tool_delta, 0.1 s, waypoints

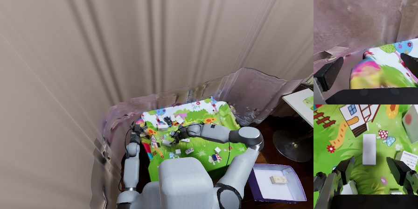R 91 1198 559, -48 87 13, 27 0 96, 64. L -177 1132 717, 8 26 96, 100 -1 -8, 100. Camera 1290, -2 78 62, 100 3 0

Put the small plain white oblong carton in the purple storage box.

R495499529500500500500
